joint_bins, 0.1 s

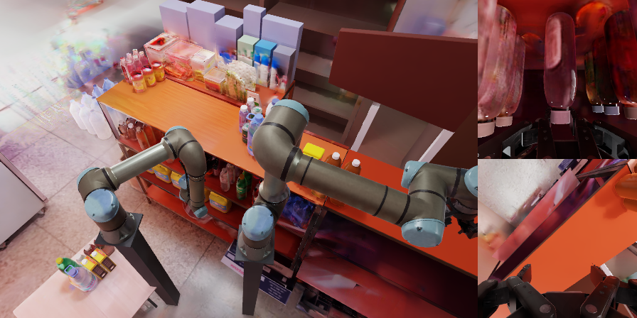R joints -22 -90 90 -106 -71 -39, 3 -901 754, 23 -36 -91, 93 37 9, 88. L joints 42 -2 98 -257 -67 -7, 613 -7 183, 88 -36 -30, 38 92 0, 29. Camera -480 -291 1541, 63 8 -77, 12 -99 0

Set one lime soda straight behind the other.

128 128 128 128 128 128 255 123 129 138 119 134 125 0
